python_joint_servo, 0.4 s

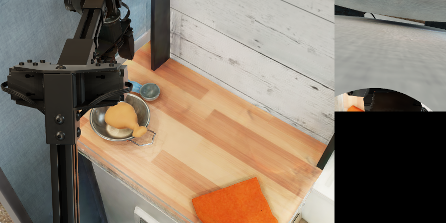R joints 39 40 -25 -4 78 -62, 339 271 72, 0 -9 -100, 98 22 -2, 40. Camera -2 -120 614, 46 39 -80, 64 -77 0
arm.servo_j([0.683, 0.695, -0.444, -0.064, 1.358, -1.088])
arm.gripper.move(0.040)

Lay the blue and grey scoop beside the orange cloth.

arm.servo_j([0.666, 0.710, -0.443, -0.009, 1.284, -1.174])
